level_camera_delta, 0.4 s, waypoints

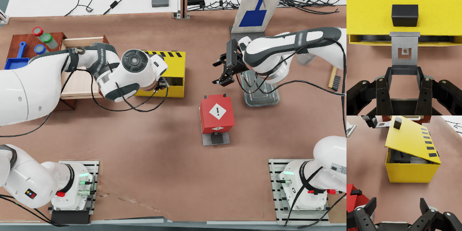R 149 867 496, -70 71 7, 9 0 100, 88. L -132 822 408, -1 97 26, 100 2 -5, 45. Camera 1038, -4 95 32, 100 5 0

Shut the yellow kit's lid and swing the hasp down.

R500500500500500500499 L496528502496504497460
